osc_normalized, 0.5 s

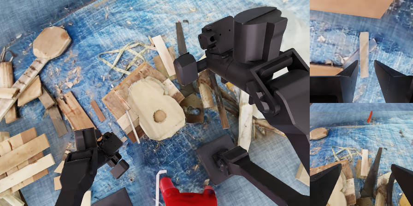R 349 -231 326, 76 2 -66, 1 -100 -2, 86. L 224 130 36, 7 -24 -97, -95 -31 1, 28. Camera 203 -36 719, 16 -9 -98, -45 -90 0

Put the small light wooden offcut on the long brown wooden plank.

[0.000, 0.000, 0.000, 0.000, 0.000, 0.000, -1.00, 0.013, 0.001, -0.050, 0.000, 0.000, 0.000, 0.20]
